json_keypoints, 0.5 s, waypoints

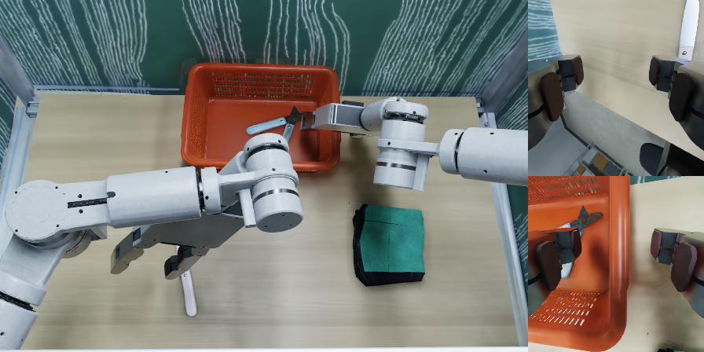R 689 -198 69, 43 13 -89, -8 -98 -19, 101. L 349 200 117, -17 56 -81, 0 -83 -56, 102. Camera 64 -37 1216, 40 0 -92, -1 -100 0
{"right": {"points": [637.6, -214.6, 176.0, 693.8, -139.2, 80.0, 683.8, -257.7, 57.4]}, "left": {"points": [369.6, 133.8, 214.5, 348.5, 150.1, 82.6, 348.7, 250.8, 151.4]}}

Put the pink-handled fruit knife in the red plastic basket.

{"right": {"points": [637.5, -214.7, 175.8, 693.6, -139.3, 79.8, 683.7, -257.7, 57.2]}, "left": {"points": [347.0, 101.2, 232.6, 340.2, 109.6, 98.4, 347.5, 214.6, 160.1]}}
